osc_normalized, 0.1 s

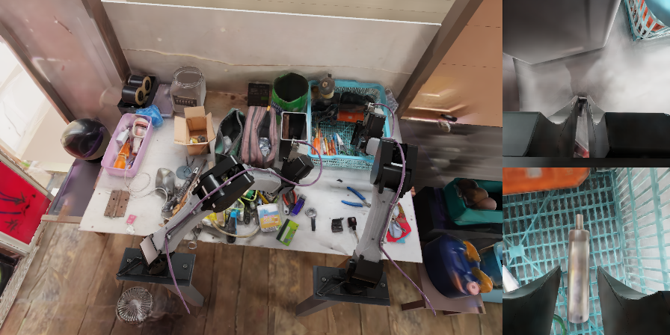R 588 -397 28, 76 -14 -63, -18 -98 0, 42. L 404 -116 19, 77 -20 -61, -25 -97 0, 9. Camera -179 7 1031, 50 3 -86, 9 -100 2

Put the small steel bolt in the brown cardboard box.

[0.006, -0.004, 0.035, -0.003, -0.014, 0.001, 0.03, 0.008, -0.010, 0.043, -0.015, -0.014, 0.000, 1.00]
